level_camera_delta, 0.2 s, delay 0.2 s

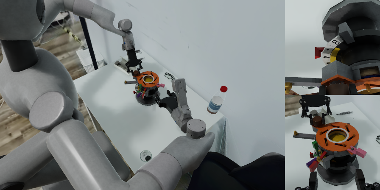R 94 608 488, -32 31 89, 94 0 34, 49. L -38 701 729, 19 87 -46, 92 0 38, 29. Camera 878, 0 78 63, 100 0 0

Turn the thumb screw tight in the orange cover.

R500500500500500500501 L500501502500500500513
